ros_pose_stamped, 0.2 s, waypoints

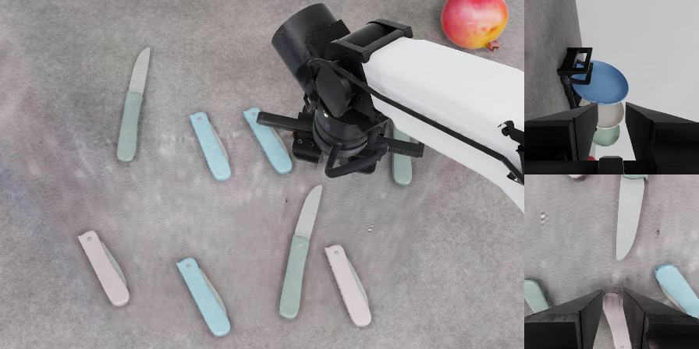R 338 -111 22, 16 -3 -99, 23 97 1, 19. L 364 296 142, 93 -37 -1, 1 0 100, 26. Camera 2 -15 723, 41 -2 -91, -1 -100 2
right_pose: {position: {x: 0.3385, y: -0.1109, z: 0.0223}, orientation: {x: 0.116, y: 0.990, z: -0.004, w: 0.083}}
right_gripper: {position: 0.0190}
left_pose: {position: {x: 0.3637, y: 0.2957, z: 0.1423}, orientation: {x: 0.588, y: 0.399, z: 0.393, w: 0.584}}
left_gripper: {position: 0.0256}

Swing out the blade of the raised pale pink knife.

right_pose: {position: {x: 0.3375, y: -0.1155, z: 0.0151}, orientation: {x: 0.116, y: 0.989, z: -0.017, w: 0.085}}
right_gripper: {position: 0.0000}
left_pose: {position: {x: 0.3637, y: 0.2968, z: 0.1395}, orientation: {x: 0.587, y: 0.406, z: 0.388, w: 0.582}}
left_gripper: {position: 0.0260}
